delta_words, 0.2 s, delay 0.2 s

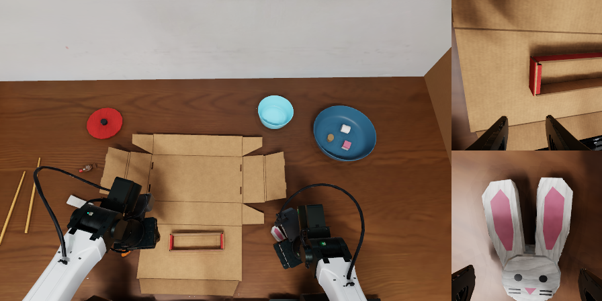R 193 864 96, -9 98 17, 90 1 43, 75. L -182 792 105, 28 96 0, 96 -28 4, 27. Camera 896, 1 91 41, 100 -1 0

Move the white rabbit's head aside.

R right 5 down 16 near 2 tipnear 1 cw 1 tipright 1 open 1 L right 0 open 1
